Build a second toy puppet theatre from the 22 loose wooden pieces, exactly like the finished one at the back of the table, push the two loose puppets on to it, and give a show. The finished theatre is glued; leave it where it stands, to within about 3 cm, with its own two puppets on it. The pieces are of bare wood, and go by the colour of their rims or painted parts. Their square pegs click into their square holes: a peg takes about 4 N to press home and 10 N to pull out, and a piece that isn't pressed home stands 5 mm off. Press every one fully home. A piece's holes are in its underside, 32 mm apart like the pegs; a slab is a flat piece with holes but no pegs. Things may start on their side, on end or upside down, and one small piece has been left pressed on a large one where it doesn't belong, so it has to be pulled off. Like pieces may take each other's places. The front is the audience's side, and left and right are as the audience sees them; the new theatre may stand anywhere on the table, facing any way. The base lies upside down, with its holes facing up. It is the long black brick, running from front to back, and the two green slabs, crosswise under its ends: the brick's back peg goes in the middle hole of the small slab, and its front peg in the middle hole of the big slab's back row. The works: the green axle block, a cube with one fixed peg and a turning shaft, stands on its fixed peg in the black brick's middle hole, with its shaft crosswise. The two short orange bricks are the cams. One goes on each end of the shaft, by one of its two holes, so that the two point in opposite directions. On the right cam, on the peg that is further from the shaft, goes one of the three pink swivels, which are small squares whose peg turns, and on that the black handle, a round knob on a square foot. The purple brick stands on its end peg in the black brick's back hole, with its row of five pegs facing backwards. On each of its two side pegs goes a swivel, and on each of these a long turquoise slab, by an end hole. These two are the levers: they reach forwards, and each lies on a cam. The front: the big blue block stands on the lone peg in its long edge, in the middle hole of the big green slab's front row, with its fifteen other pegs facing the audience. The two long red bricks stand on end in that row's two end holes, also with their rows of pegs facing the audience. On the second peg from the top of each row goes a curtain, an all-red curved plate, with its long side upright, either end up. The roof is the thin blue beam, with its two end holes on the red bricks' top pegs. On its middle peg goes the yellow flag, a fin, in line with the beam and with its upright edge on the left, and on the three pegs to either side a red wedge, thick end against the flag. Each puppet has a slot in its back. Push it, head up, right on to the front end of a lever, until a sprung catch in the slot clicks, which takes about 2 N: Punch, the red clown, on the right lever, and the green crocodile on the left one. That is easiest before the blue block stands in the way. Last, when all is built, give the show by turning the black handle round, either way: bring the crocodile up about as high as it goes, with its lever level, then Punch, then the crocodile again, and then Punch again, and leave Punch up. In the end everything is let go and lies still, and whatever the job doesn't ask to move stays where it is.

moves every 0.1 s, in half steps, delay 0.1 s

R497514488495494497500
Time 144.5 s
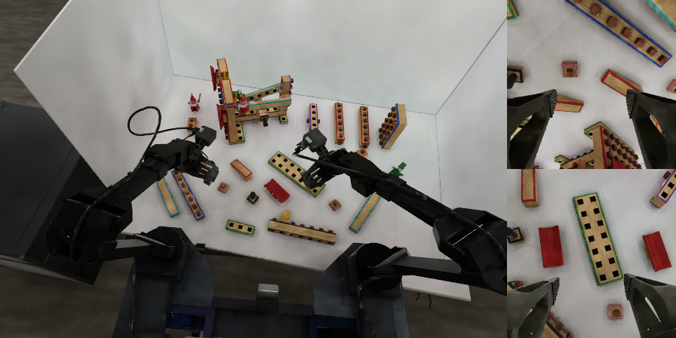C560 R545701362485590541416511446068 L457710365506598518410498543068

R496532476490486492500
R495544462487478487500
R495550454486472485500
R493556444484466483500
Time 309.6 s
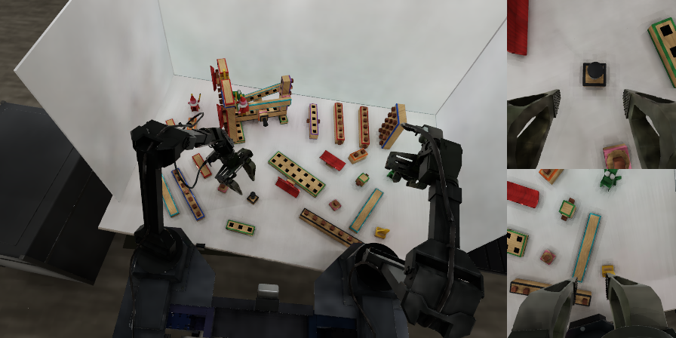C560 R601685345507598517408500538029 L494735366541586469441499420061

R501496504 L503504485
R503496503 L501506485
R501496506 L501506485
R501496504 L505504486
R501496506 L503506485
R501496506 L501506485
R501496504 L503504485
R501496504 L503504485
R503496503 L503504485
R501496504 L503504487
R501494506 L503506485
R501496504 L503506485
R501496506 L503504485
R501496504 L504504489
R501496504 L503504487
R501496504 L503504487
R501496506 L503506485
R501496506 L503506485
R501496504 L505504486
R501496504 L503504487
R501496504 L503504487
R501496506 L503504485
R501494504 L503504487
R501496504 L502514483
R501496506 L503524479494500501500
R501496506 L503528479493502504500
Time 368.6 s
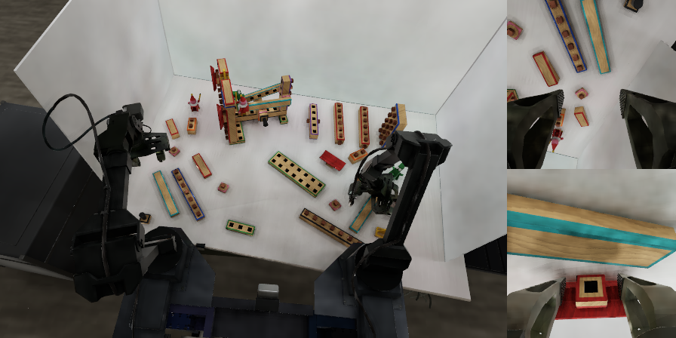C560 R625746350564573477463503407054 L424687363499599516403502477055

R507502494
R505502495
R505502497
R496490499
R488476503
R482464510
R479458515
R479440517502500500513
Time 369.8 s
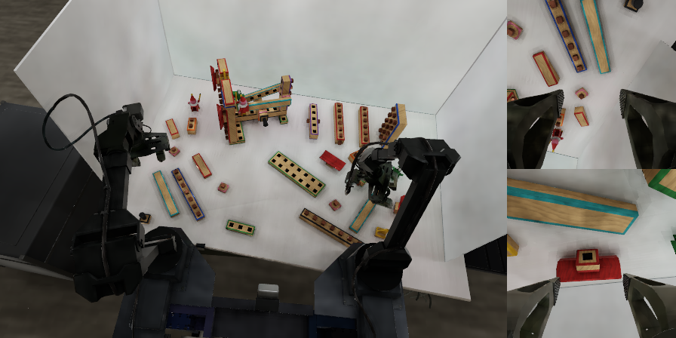C560 R617732355561576477460505409067 L424687363499599516403502477055

R437488556515510511500
R433494555515510513500
R432498553515510513500
R430498551513510513500
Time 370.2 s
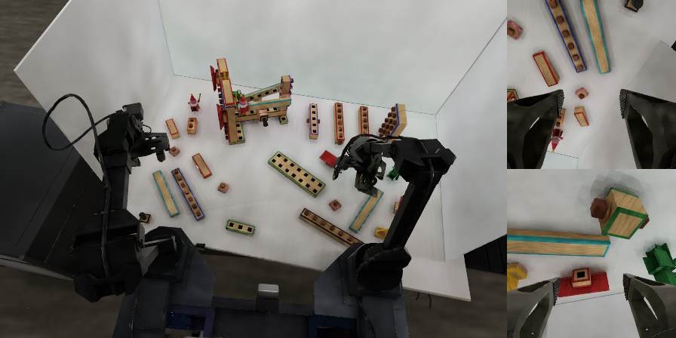C560 R606731364554582481454510412067 L424687363499599516403502477055

R429500549511510514500
R428500545511508514500
R454500531508506508500
R452498530508506508500
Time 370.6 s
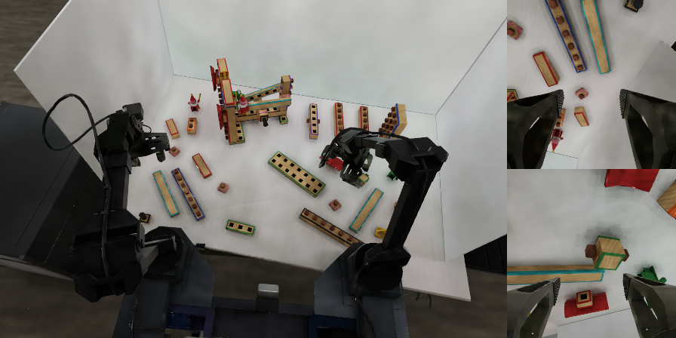C560 R594731372546588485448512415067 L425687363499599516403502477055

R440498534509508512500
R429496541509506514500
R449498528507504511500
R449496526507504511500
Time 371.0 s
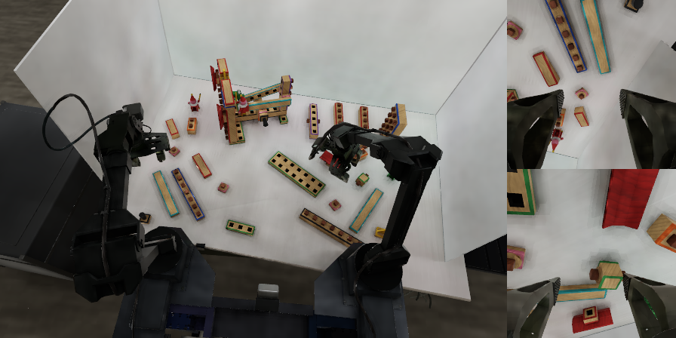C560 R584730377539591488444513418067 L425687363499599516403502477055

R437496529507506513500
R424494536508506517500
R446494525505504511500
R448494522505504511500
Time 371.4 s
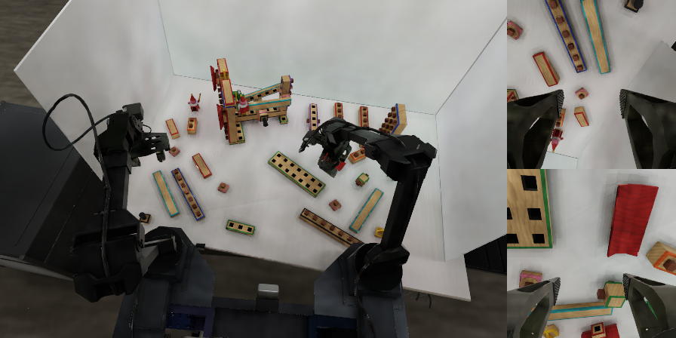C560 R573729381531595491441511420067 L425687363499599516403502477055

R437490527507506513500
R420490529508506517500
R443492521505504511500
R445492521505504511500
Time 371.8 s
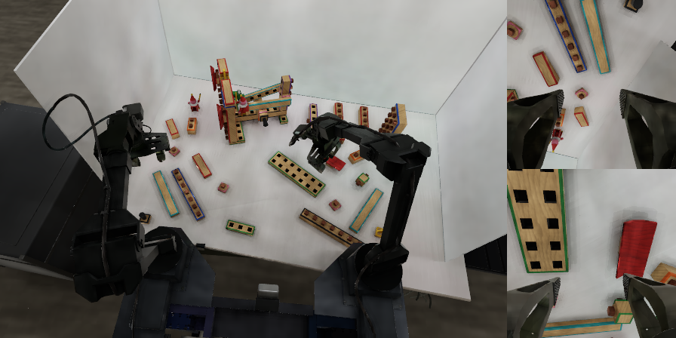C560 R563728385523597493438509422067 L424687363498599516403502477055

R436490523506504515500
R418486525506504519500
R441488520505502513500
R440492516505502513500
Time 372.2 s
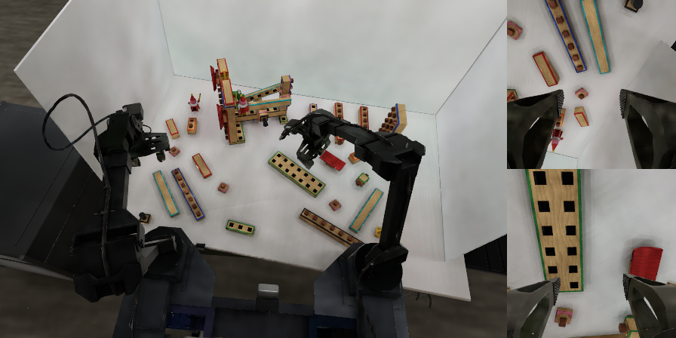C560 R552727388514599495435505424067 L424687363498599516403502477055

R432492518506504515500
R416490520506504517500
R438490516505502513500
R459518510502500510500
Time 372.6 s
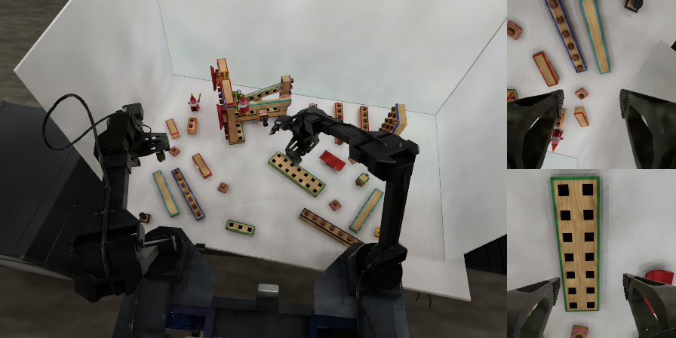C560 R541726389506600497433502425067 L424687363498599516403502477055

R470536511502502508500
R470544513502502508500
R472536511503500505500
R481528508
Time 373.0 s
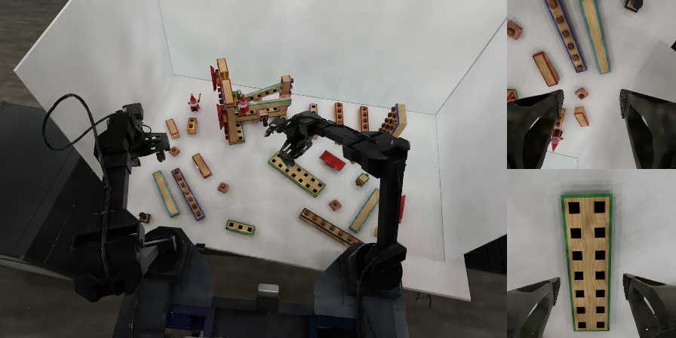C560 R536732390502600497433499426067 L424687363498599516403502477055

R489524507
R495522505
R498520500
R498518499
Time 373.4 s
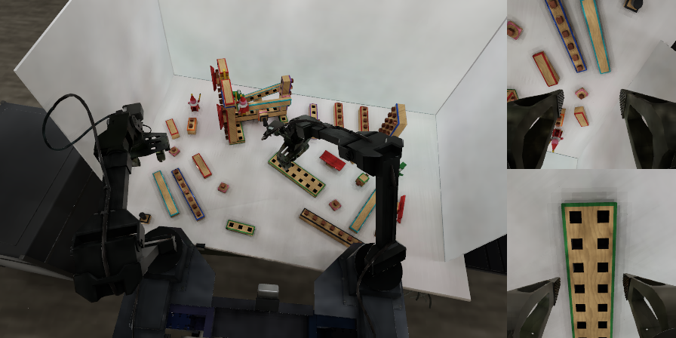C560 R534736391501600499433499426067 L424687363498599516403502477055

R501518498498500500500
R499520496
R502518500
R500510498
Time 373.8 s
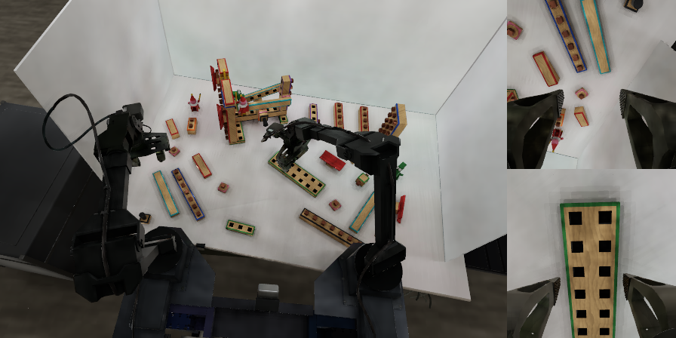C560 R534739391500600498433499426067 L424687363499599516403502477055

R500506500
hold
hold
hold
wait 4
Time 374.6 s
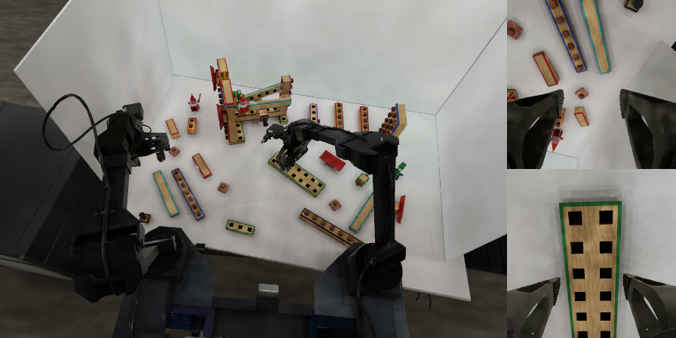C560 R534740390500600498433499426067 L425687363499599516403502477055

R506498507493502506500
R509500512487502513500
R512500516484502518500
R514500517482504519500
R509504510489502513500
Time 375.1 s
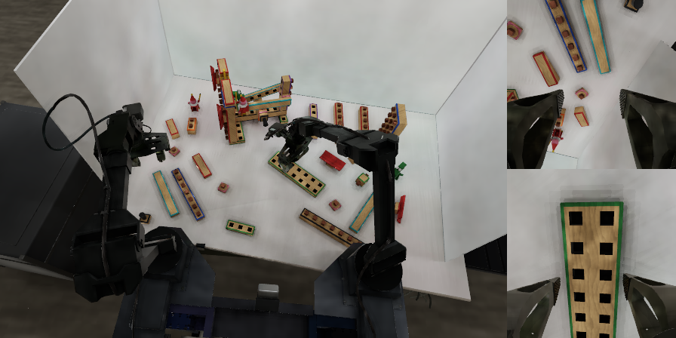C560 R535741391493599490434488426067 L425687363499599516403502477055

R503508505495502505500
R499508506
R497508507
R499510506
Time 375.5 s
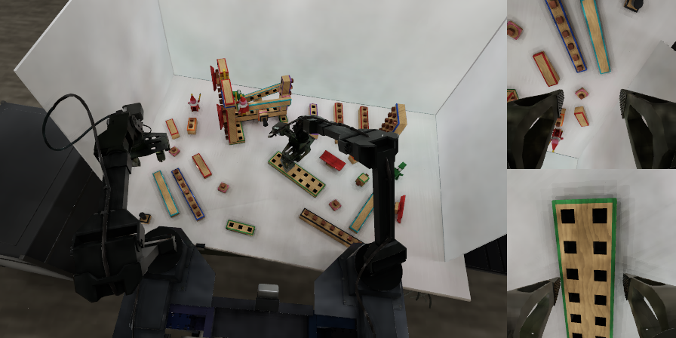C560 R536743392490598486434482427067 L425687363499599516403502477055

R500510508
R497506503
R493502497
R490498494
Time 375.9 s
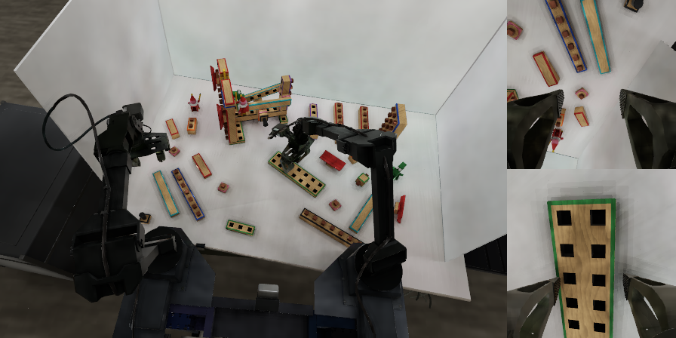C560 R536745392489598486433483427067 L425687363499599516403502477055

R489498490
R487498489
R488492493
R490494492
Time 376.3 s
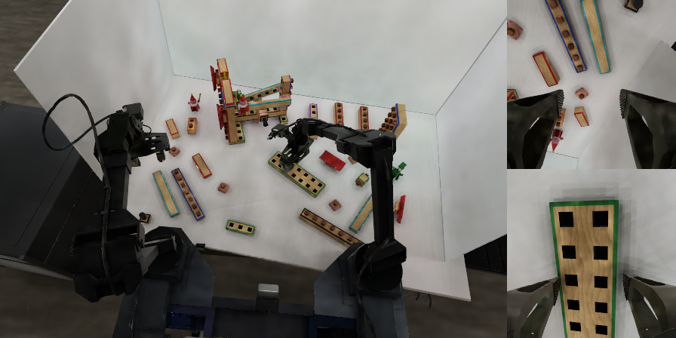C560 R535745392489598486433483427067 L425687363499599516403502477055

R490494494
R491492496505498497500
R491494496510496491500
R491498496514496489500
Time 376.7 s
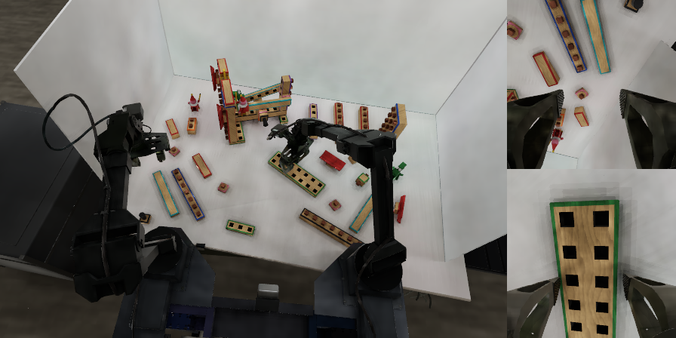C560 R535745391491599488433485427067 L425687363499599516403502477055

R490502494515496486500
R490504494515498486500
R492508494513498487500
R498510499508498492500
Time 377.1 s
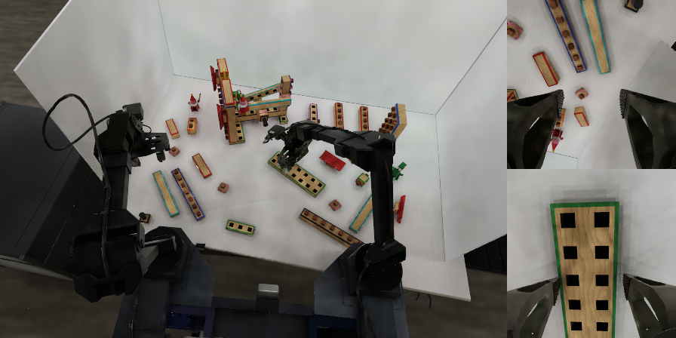C560 R535744392499600497433497426067 L425687363499599516403502477055

R500512500
R502512501
R501514498
R501514498
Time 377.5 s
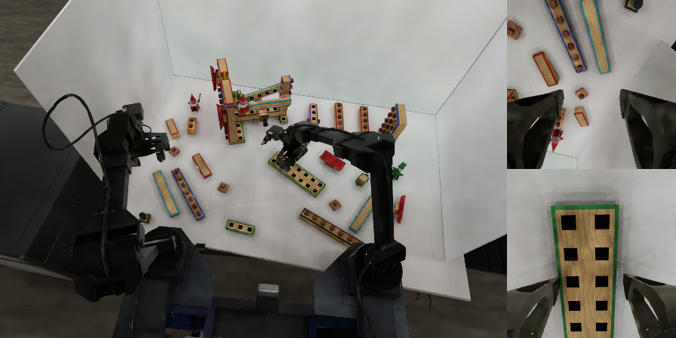C560 R535744392501600499433500425067 L424687363498599516403502477055

R501514498
R501514498
R504514499
R501514498
R502514500
R500514500
R502514500
R501512498
R501514498
R501514498500502500460
R500512500500502500460
R503512497500500498460
R500514490498500499464
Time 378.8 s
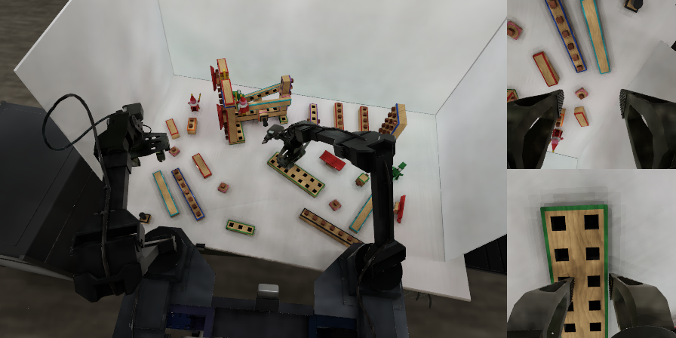C560 R536743393501600501433501426030 L424687363498599516403502477055

R494514483496500499477
R490514482496500499494
R491514479
R491514479
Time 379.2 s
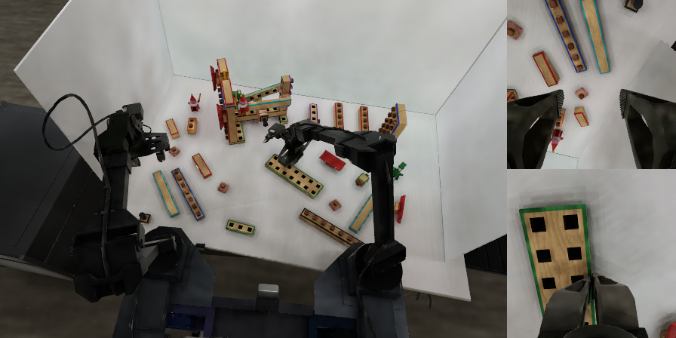C560 R536743394501600502433502426000 L424687363498599516403502477055

R492514481
R491514479
R492514481
R492514481
R492514481
R492514481
R490514482
R493516479494498499500
R491514479
R492514481
R491514479
R492514481
R492514481496498499540
R491514479494498499540
R492512481496498499540
R495508487496500499537
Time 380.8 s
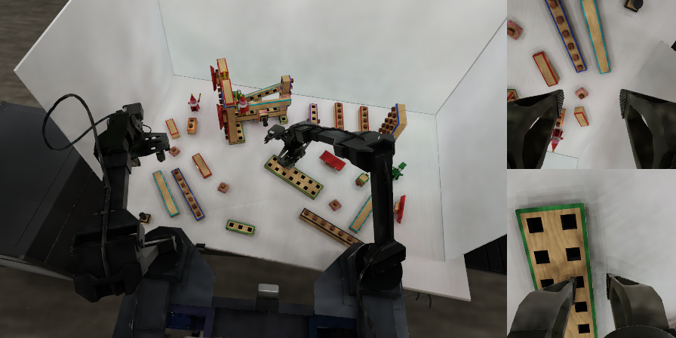C560 R536744393501600501433501426037 L424687363499599516403502477055

R495506487498498499524
R493506487498498499511
R495506487
R493506487
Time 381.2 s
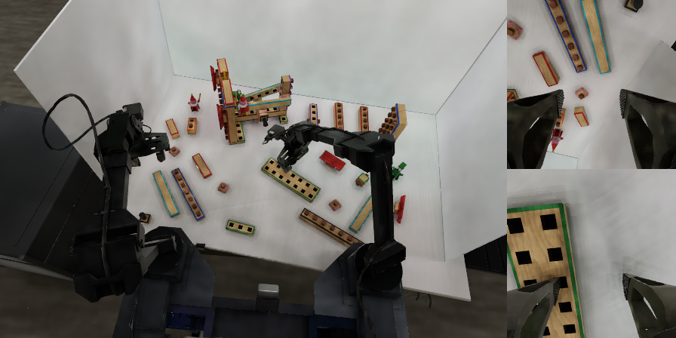C560 R536744393501600501433501426066 L424687363499599516403502477055

R493506487
R495506489
R495508487
R494496485
R493484487
R494466491
R491448496
R493436504
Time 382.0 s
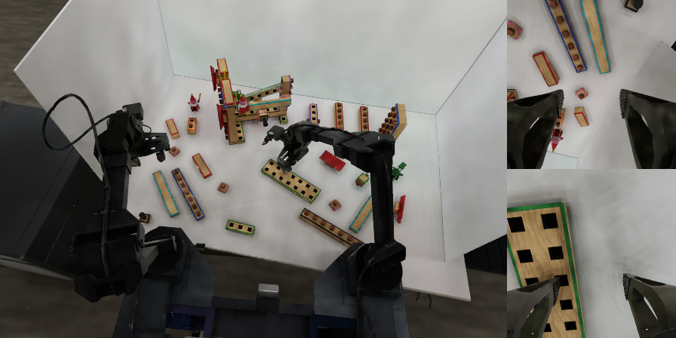C560 R536743392502600498433500425067 L424687363499599516403502477055

R492432508
R492450508505500503500
R492466508505500503500
R494478508
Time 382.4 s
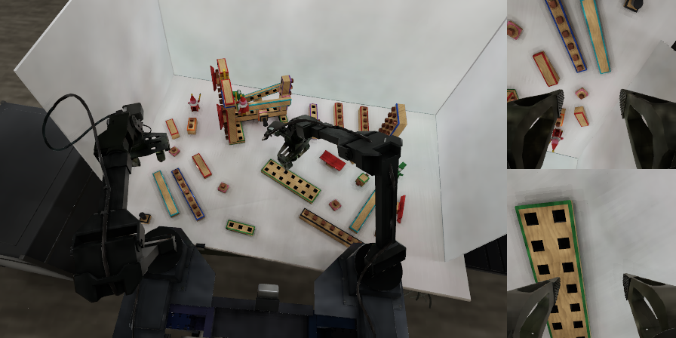C560 R535736391502600498433500425067 L424687363499599516403502477055

R494482508
R494480508
R496482507
R493482506
R494482508
R492480508
R494482508
R492480508
R494480508
R492480508
R494482508
R494482508
R494480508
R494482508
R494482508
R494480510
R494482508
R496482507
R492480508
R492482508
R494480510
R494482508
R483478496505494503500
R474476486503488505500
R476478483503488503500
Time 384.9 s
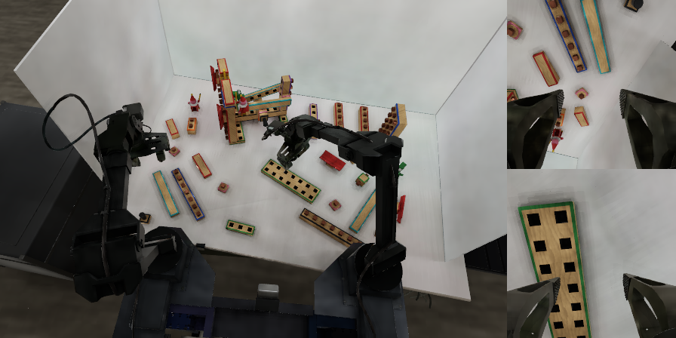C560 R534735391502600498434500424067 L424687363499599516403502477055

R483492490501492504500
R495504495
R498508499
R501514496
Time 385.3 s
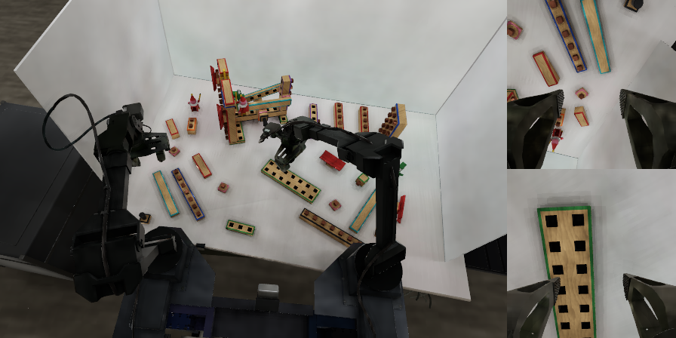C560 R532735389500600499438499422067 L424687363499599516403502477055

R501516496
R500520492
R500522492498498499500
R501516496
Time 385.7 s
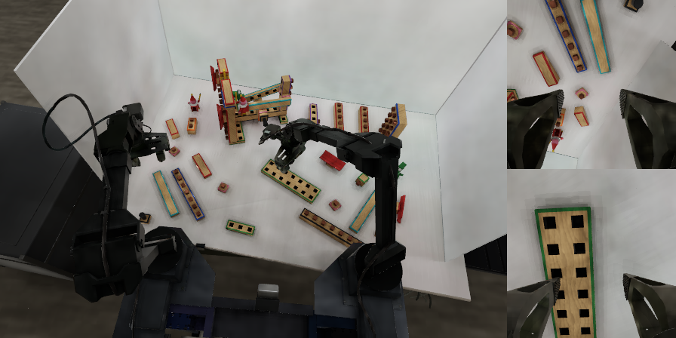C560 R532737389499600499438499422067 L424687363499599516403502477055

R499508494
R500504498
R497502497
R499502494
R499502496
R501502496
R499502494
hold
R499502496
R499502496
R499502496
hold
R501502496
R499502496
R499502496
R499502496
hold
R501502494
R499502496
R499500496
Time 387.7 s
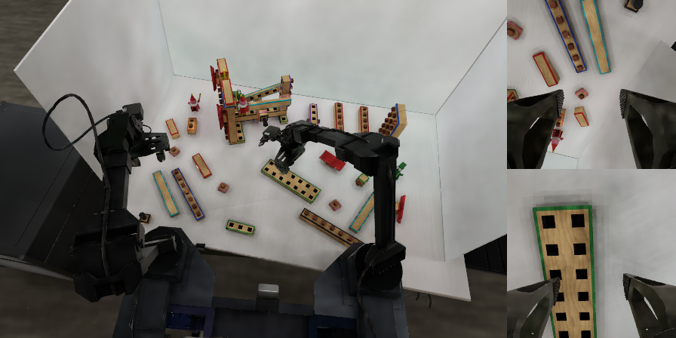C560 R532739389500600499438499421067 L425687363499599516403502477055

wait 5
R492486492
R486474483
R479472472501498498500
R477470472
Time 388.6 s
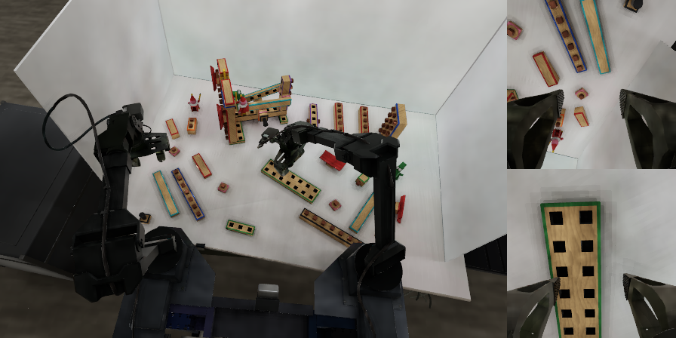C560 R531738386501600497439498421067 L424687363498599516403502477055

R484478475501500498500
R491492486
R497500497
R500506502
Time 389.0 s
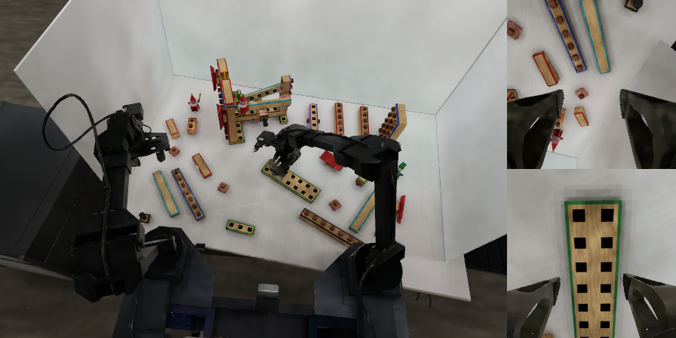C560 R528737382502600497440499420067 L424687363498599516403502477055

R500510502
R500514500
R502518500
R502518500
